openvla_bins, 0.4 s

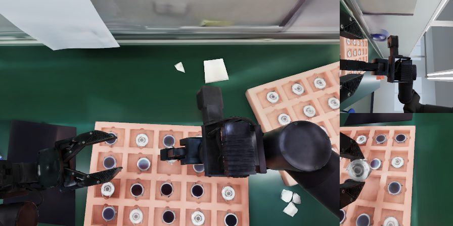R 7 112 600, -42 23 88, 91 7 42, 41. L -117 86 492, 97 -24 -3, 23 95 -23, 63. Camera 785, 2 -24 -97

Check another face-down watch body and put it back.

128 147 168 136 187 128 74 128 128 128 128 128 128 155
